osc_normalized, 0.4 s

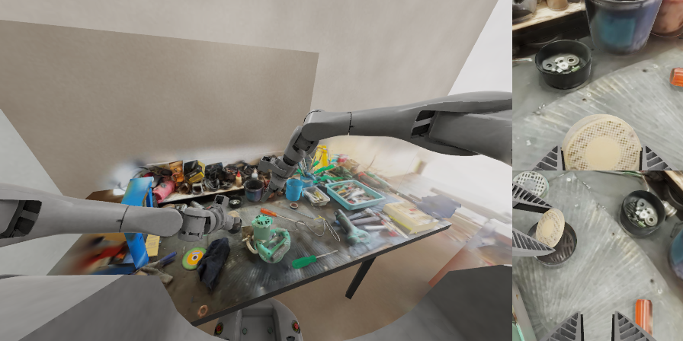R 337 -27 199, 26 34 -90, 93 -34 14, 23. L 324 131 82, 72 -19 -67, -26 -97 0, 61. Base. Camera -228 27 631, 89 -2 -45, -2 -100 1

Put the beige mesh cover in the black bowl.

[0.000, 0.000, 0.000, 0.000, 0.000, 0.000, 0.59, 0.016, -0.009, -0.087, -0.007, -0.014, 0.007, 0.07, 0.000, 0.000, 0.000]
